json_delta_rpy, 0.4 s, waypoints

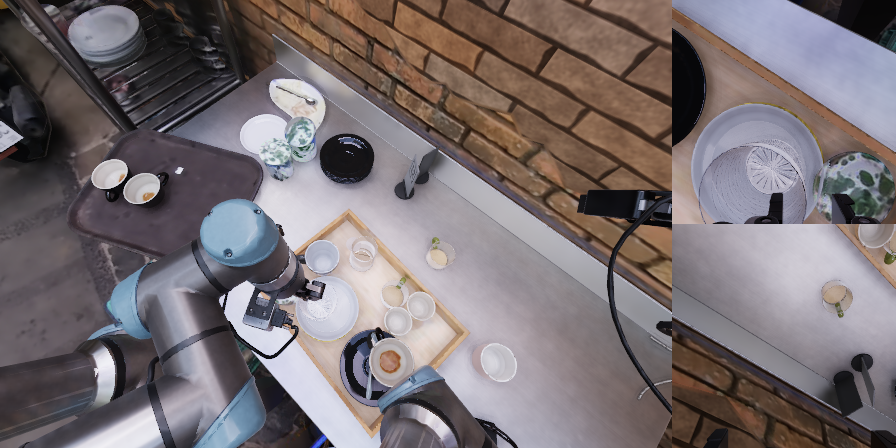R 379 -323 423, 49 -1 -87, 0 100 -1, 87. L 276 93 140, -1 -11 -99, 14 98 -11, 34. Camera 165 3 766, 39 5 -92, 13 -99 0

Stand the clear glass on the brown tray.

{"left": {"position": {"x": -1.0, "y": -4.1, "z": -31.3}}}
